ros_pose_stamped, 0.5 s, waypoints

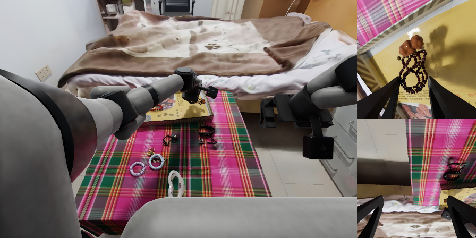R 348 -200 216, 32 -1 -95, 2 100 -1, 89. L 668 -4 46, 36 -13 -93, -87 32 -38, 40. Base. Camera 64 62 528, 70 1 -72, 0 -100 -1
right_pose: {position: {x: 0.3478, y: -0.2002, z: 0.2159}, orientation: {x: 0.008, y: 0.987, z: -0.005, w: 0.162}}
right_gripper: {position: 0.0894}
left_pose: {position: {x: 0.6677, y: -0.0042, z: 0.0460}, orientation: {x: -0.563, y: 0.804, z: -0.159, w: 0.110}}
left_gripper: {position: 0.0396}
base: {forward: 0.0000, left: 0.0000, turn_left: 0.000}

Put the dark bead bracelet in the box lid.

left_pose: {position: {x: 0.6683, y: -0.0015, z: 0.0343}, orientation: {x: -0.567, y: 0.801, z: -0.158, w: 0.111}}
left_gripper: {position: 0.0337}
